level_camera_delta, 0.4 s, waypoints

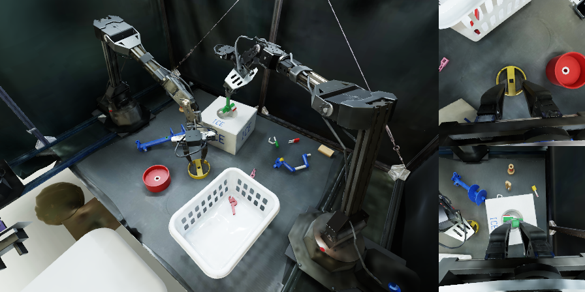R 36 442 684, -42 84 34, 62 -1 78, 11. L -82 607 484, 9 87 -48, -98 -1 -20, 28. Camera 654, 0 73 68, 100 0 0

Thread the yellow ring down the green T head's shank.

R499512499500500500489 L500500500500500500501
